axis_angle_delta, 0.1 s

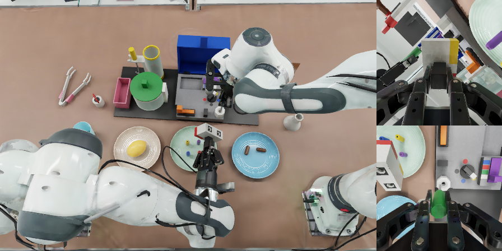R 328 -95 196, -2 12 -99, 100 -5 -2, 22. L 171 -41 138, 99 -10 -13, -3 68 -73, 22. Camera -81 26 1034, 34 1 -94, 0 -100 -1

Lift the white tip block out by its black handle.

right position: 1.0 -0.3 0.6; rotation: -0.45 -0.63 -0.63 2.3; gripper: 0.0
left position: -0.4 5.7 1.0; rotation: 0.98 0.20 -0.10 9.9; gripper: 0.0
